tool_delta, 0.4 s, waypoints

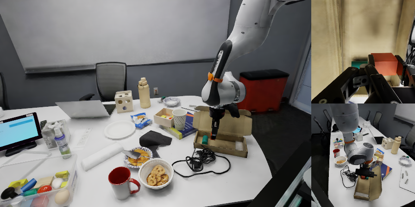R 275 538 711, -6 100 -6, -35 -8 -93, 36. Camera 615, -3 42 91, 100 8 0

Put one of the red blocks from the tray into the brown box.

R495496521500500501464
